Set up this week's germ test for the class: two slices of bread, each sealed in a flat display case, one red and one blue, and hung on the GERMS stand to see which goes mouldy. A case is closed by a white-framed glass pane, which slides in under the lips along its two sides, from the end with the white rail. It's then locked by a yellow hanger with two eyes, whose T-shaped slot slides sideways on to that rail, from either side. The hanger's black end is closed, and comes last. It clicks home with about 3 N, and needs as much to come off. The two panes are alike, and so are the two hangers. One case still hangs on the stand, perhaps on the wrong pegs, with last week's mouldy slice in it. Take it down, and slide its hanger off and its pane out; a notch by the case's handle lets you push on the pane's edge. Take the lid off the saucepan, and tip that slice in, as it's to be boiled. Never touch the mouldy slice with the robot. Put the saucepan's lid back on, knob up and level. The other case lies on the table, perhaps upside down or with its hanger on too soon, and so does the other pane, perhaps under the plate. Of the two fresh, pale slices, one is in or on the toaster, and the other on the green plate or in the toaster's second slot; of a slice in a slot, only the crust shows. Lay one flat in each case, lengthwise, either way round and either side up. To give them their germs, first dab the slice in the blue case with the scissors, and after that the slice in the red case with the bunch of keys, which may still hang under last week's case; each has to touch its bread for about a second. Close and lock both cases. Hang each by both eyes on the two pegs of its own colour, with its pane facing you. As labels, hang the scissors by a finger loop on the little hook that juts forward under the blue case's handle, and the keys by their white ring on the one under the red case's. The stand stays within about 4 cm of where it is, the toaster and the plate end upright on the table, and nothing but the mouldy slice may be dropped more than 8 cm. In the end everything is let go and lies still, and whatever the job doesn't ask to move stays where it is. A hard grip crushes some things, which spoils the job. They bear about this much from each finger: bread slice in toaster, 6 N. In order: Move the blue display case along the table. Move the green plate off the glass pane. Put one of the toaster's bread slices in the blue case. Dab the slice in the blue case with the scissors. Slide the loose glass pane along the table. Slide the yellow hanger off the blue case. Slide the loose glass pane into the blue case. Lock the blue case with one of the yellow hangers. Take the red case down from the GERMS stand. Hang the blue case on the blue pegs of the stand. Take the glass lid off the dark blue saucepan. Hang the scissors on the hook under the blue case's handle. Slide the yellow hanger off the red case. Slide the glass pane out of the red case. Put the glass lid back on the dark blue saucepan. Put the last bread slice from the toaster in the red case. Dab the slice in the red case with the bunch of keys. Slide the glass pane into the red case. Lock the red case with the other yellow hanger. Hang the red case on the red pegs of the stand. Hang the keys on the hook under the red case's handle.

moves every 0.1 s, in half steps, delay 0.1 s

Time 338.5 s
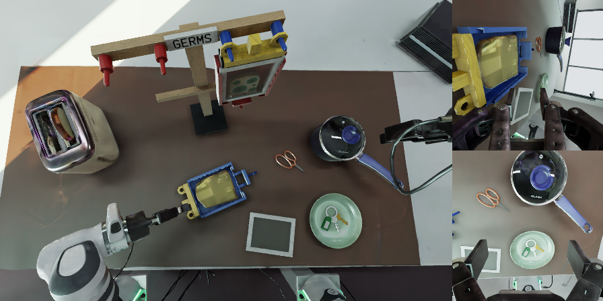C582 R601602270505600501600495498088e603555152 L474660228586542529539409516036e394554126

L504506498486514515500e515498510
L502508500484516516500e519498512
L500512500482516520500e522498517
L498518500479516524500e526498519
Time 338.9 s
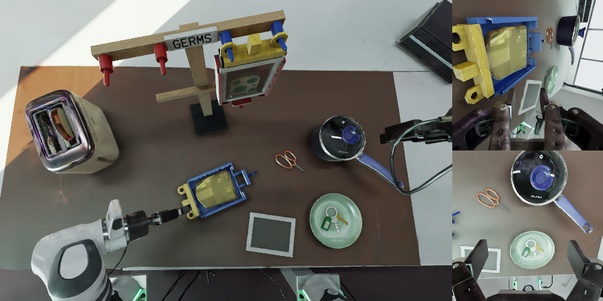C582 R601602270505600501600495498088e603555152 L473662225584551519548414519036e395554125

L494522499479516530500e528496523
L490528501476514534500e529496529
L483530504476512536500e531496534
L477534508476510540500e532496540
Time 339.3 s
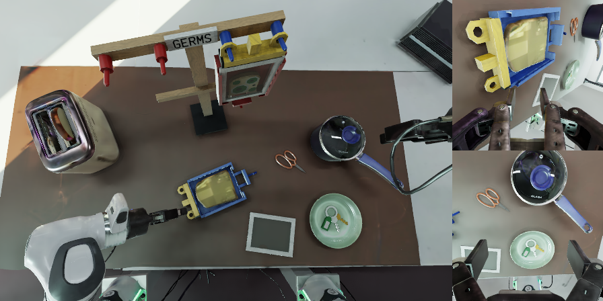C582 R601602270505600501600495498088e603555152 L469664223574567507564427523036e398554124

L468536513475508542500e531496544
L464538518477506544500e533496550
L459536524479502546500e532496554
L457534527481500546500e530496556
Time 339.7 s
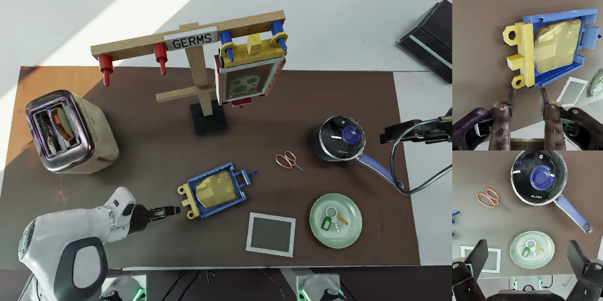C582 R601602270505600501600495498088e603555152 L461668224555584499581448527036e401554124

L456530531483498546500e528496557
L456526535485496545500e526498557
L456520537489494541500e522498557
L457518540492494537500e520498555
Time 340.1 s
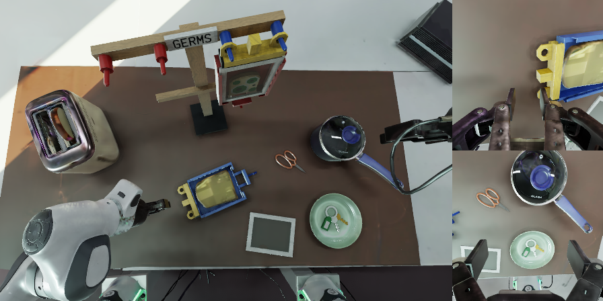C582 R601602270505600501600495498088e603555152 L451670228530596498591473532036e404554126

L460514538494494536500e516498554
L466512537495494532500e514498552
L472510533495494528500e512500552
L481510530494496521500e511500549
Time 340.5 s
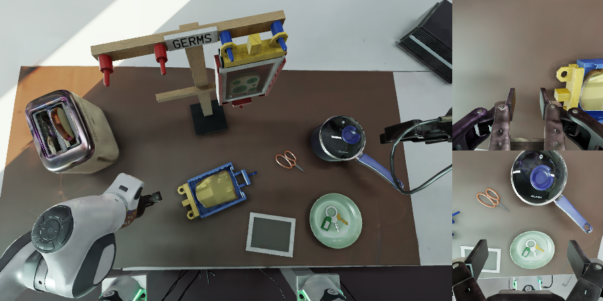C582 R601602270505600501600495498088e603555152 L442670233509600502593491537036e406554128

L487510525492498515500e509500549
L496514518491500509500e507500547
L505516513489500505500e505500545
L509518507488502501500
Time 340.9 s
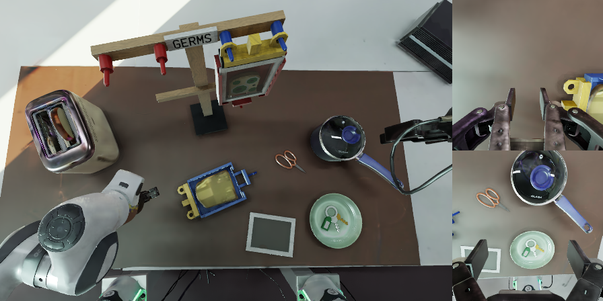C582 R601602270505600501600495498088e603555152 L438669236500600505592498539036e407554129

L511518505488502501500
L514518504488504499500
L514518504488504499500
L511518505490504499500
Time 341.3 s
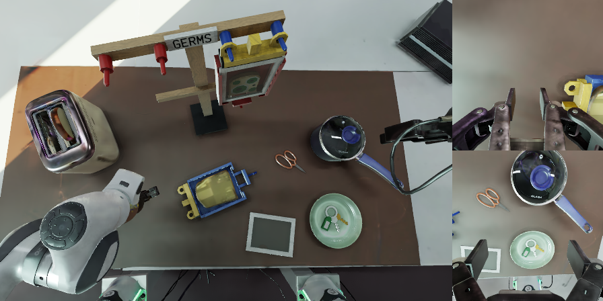C582 R601602270505600501600495498088e603555152 L438669236499600504592499540036e407554130

L510516505492502499500
L506514503494502499500
L502508500
hold
